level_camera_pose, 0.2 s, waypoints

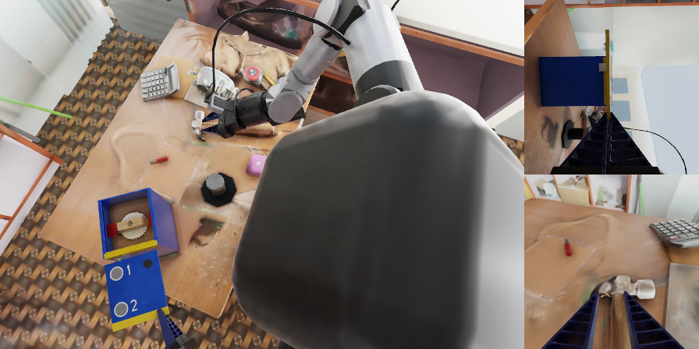R -182 835 446, -88 48 2, 2 0 100, 34. L -221 708 -81, -60 0 80, 0 -100 0, 4. Camera 889, 0 95 32, 100 0 0
R455709361412548502502500600034 L445677230440500580500400500004

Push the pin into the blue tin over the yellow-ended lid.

R449708358412547498497500600032 L445677231440500580500400500000
